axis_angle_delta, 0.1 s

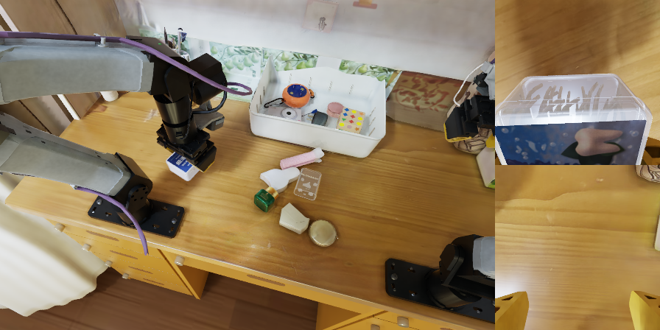R 256 -320 151, 21 2 -98, 8 -100 0, 64. L 129 227 63, 2 -2 -100, -35 -94 1, 58. Camera -198 20 560, 56 13 -82, 25 -97 1

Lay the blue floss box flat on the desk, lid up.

right position: 0.0 0.0 0.0; rotation: 0.53 0.84 -0.14 0.1; gripper: 6.5
left position: 0.5 3.4 0.1; rotation: 0.51 0.68 0.53 2.4; gripper: 1.8
